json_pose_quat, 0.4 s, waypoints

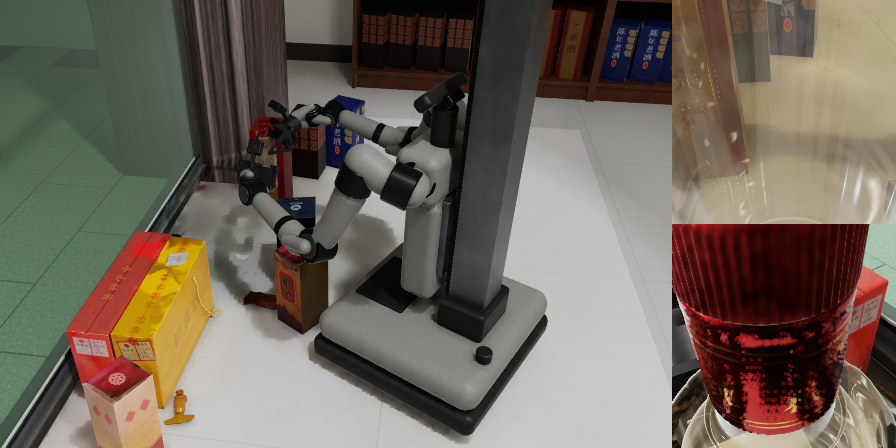R 635 -33 441, 13 95 -29, 99 -13 2, 68. L 636 -37 364, 31 -92 -26, -95 -32 -1, 68. Base. Camera -606 1258 1379, 50 -66 -56, -80 -60 0
{"right": {"position": [0.635, -0.033, 0.441], "rotation": [0.386, -0.602, -0.533, -0.453], "gripper": 0.068}, "left": {"position": [0.636, -0.037, 0.364], "rotation": [0.353, 0.641, -0.466, 0.497], "gripper": 0.068}, "base": [0.000, 0.000, 0.000]}

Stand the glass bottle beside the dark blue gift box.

{"right": {"position": [0.638, -0.029, 0.452], "rotation": [0.384, -0.592, -0.535, -0.464], "gripper": 0.050}, "left": {"position": [0.633, -0.033, 0.349], "rotation": [0.354, 0.651, -0.461, 0.488], "gripper": 0.054}, "base": [0.000, 0.000, 0.001]}
